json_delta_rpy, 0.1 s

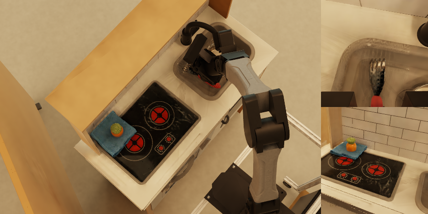R 383 -228 45, 51 14 -85, 22 -97 -3, 15. Camera 137 269 1481, 19 -22 -96, -75 -66 0

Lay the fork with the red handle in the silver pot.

{"arm": {"position": {"x": -0.3, "y": 0.3, "z": -0.6}, "grip": 0.00}}
